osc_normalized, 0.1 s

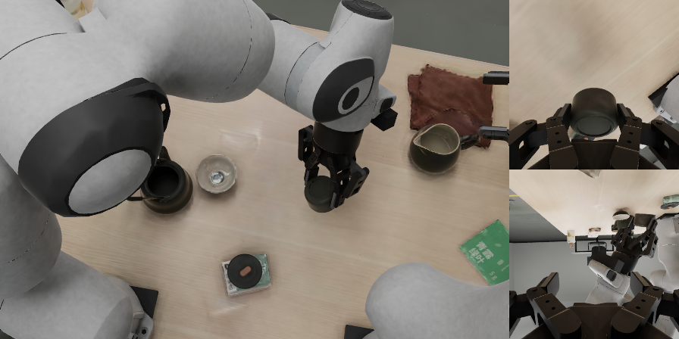R 398 -307 233, 2 96 -27, -100 3 3, 85. L 263 -89 110, -48 1 -88, -60 -74 31, 52. Camera -57 -27 1050, 33 6 -94, 17 -99 0

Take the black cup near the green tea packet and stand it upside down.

[-0.002, 0.002, 0.000, 0.000, 0.000, 0.000, -1.00, -0.035, -0.019, -0.055, 0.090, -0.038, 0.036, 0.72]
